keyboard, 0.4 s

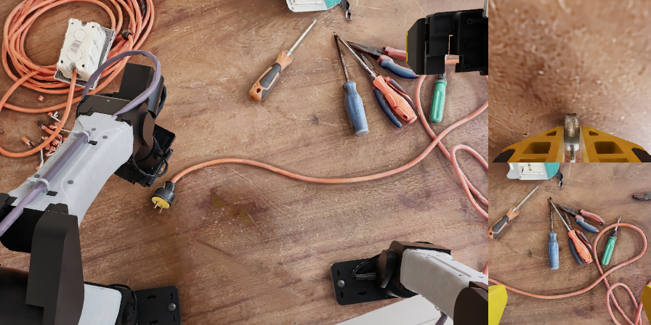R 261 501 264, -5 88 46, 99 1 10, 94. L -162 794 178, 0 100 -2, 46 2 89, 9. Camera 814, 0 97 22, 100 0 0

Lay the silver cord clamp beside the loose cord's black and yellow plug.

L> s1 z14
